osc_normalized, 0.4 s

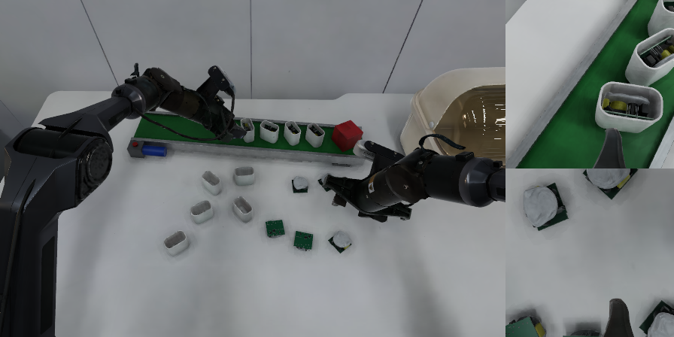R 310 -168 93, 30 14 -94, -30 -92 -24, 51. L 518 72 109, 27 -64 -72, -89 -45 7, 58. Camera -13 33 677, 58 0 -82, -1 -100 0

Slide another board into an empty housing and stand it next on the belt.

[-0.065, -0.033, -0.042, 0.025, 0.255, -0.241, -0.06, -0.289, -0.010, 0.094, 0.091, -0.007, 0.342, -0.25]
